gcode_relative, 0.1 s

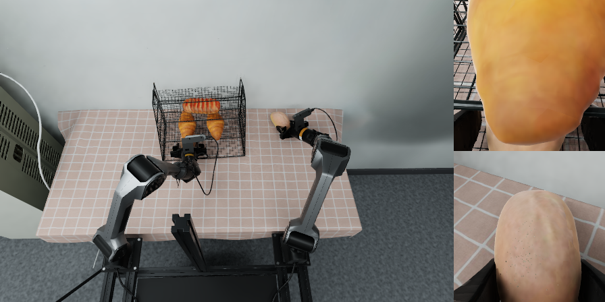R 524 -340 20, 73 44 -52, 50 -87 -2, 55. L 429 84 22, 85 10 -52, 11 -99 -2, 80. Camera -172 -42 1003, 50 -3 -87, -3 -100 2

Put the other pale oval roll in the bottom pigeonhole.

T1 G91 G1 X-0.1 Y-0.3 Z-1.5 A0.0 B0.0 C0.0 S14.3
T2 G91 G1 X-8.7 Y-0.8 Z4.9 A0.0 B0.0 C0.0 S80.3
